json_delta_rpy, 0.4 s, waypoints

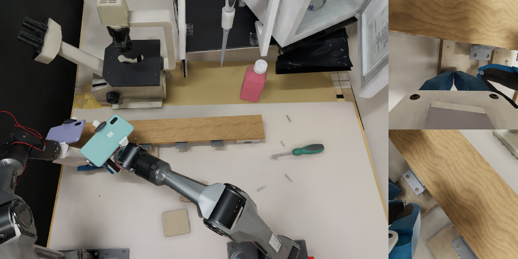R 312 198 39, 31 39 -87, 77 -63 0, 4. L 309 249 24, 14 -53 -84, 13 -83 54, 2. Camera 31 -43 973, 38 -2 -92, -4 -100 1

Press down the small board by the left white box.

{"right": {"position": {"x": 3.3, "y": 2.3, "z": -14.5}, "rotation": {"roll": -0.1, "pitch": 0.1, "yaw": -0.1}, "grip": 0.01}, "left": {"position": {"x": 2.8, "y": 3.9, "z": -3.9}, "rotation": {"roll": 0.7, "pitch": -0.5, "yaw": 0.9}, "grip": 0.02}}
